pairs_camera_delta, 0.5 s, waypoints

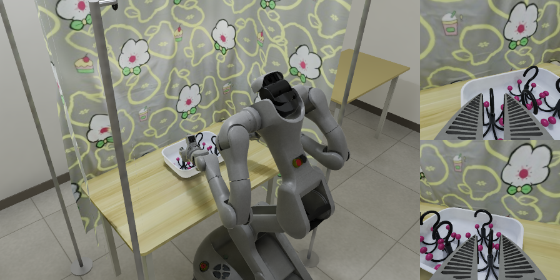R 60 -19 2028, -77 11 63, 52 -47 71, 39. L -129 49 1925, -28 -11 95, 95 -19 26, 36. Camera 1286, 0 -83 -56

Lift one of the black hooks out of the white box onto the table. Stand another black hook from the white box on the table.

R: position x=-30 y=+18 z=+36 rotation rx=+0.7 ry=+0.1 rz=+0.5 grip=-39 | L: position x=-16 y=+12 z=+47 rotation rx=+0.3 ry=-0.5 rz=+0.7 grip=-36
